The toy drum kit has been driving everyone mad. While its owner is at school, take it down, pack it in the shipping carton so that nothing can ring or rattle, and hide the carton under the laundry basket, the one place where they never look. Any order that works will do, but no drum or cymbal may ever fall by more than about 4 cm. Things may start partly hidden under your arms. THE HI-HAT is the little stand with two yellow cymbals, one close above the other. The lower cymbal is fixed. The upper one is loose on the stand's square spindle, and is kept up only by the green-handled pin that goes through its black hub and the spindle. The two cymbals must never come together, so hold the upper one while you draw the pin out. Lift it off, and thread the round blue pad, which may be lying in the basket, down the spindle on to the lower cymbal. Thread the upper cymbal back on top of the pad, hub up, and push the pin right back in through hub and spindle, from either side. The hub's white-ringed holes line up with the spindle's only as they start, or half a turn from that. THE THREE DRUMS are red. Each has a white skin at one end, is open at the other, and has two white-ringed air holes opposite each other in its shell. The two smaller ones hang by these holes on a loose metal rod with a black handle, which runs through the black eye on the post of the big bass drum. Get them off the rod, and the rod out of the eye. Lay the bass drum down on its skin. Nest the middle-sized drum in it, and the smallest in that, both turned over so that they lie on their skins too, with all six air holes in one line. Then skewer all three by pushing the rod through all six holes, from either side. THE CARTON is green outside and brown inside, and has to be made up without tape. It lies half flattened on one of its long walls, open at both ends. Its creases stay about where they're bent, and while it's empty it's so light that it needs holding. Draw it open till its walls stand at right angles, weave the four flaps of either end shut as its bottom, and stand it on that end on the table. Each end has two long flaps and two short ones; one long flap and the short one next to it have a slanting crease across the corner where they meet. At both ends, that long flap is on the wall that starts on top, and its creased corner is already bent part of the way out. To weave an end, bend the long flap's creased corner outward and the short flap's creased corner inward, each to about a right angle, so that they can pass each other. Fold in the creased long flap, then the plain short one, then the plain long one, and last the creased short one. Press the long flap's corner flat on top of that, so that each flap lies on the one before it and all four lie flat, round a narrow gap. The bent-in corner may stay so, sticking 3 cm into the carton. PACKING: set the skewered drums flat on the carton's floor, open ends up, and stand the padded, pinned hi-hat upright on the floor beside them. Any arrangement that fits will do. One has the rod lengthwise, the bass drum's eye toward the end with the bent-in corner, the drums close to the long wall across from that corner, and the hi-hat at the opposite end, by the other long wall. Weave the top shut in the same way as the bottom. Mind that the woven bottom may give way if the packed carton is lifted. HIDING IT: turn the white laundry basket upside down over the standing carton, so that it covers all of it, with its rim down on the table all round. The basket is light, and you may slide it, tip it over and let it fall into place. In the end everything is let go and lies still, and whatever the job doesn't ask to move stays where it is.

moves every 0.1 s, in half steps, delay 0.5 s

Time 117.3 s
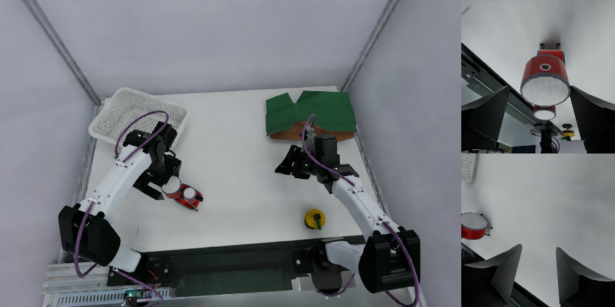C562 R546713347449567554583555511055 L448708328483599502542506590091

R426398500536466553508 L503490510510502497500
R431398483536462551513 L503490508508502499500
R436398471537458547508 L504490506508502499500
R443404456537454543509 L503490508508502499500
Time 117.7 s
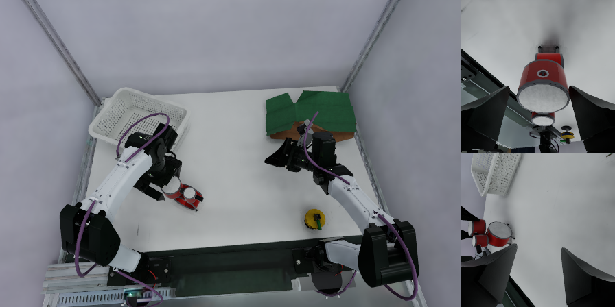C562 R537706354434547558569569522070 L448710329484599502542505591091

R448408444537452539500 L501490508508502499500
R455420430535450535500 L503490508508502499500
R464430425534452529500 L503490508508502499500
R473444434528460522500 L501490508508502499500
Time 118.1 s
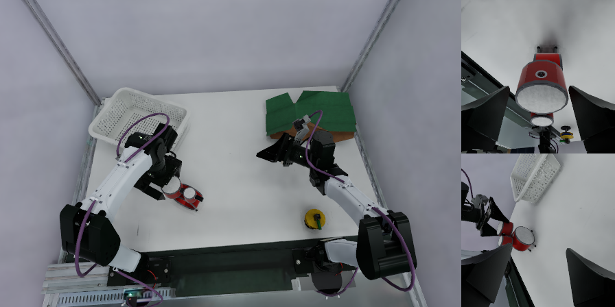C562 R528697355419524553548579539085 L448710329484599503542504591091

R481454438527464516500 L501490508508502499500
R486464445523470512500 L504490506508502499500
R488472449519474510500 L503490508508502499500
R490480453515478507500 L504490506508502499500
